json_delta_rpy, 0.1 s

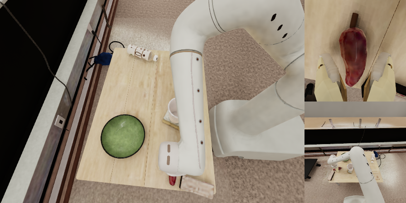R 477 285 30, 0 -1 -100, -97 -23 0, 84. Camera 559 325 703, 3 -46 -89, -100 -6 0

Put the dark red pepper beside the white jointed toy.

{"arm": {"position": {"x": 0.0, "y": 0.0, "z": -2.0}}}
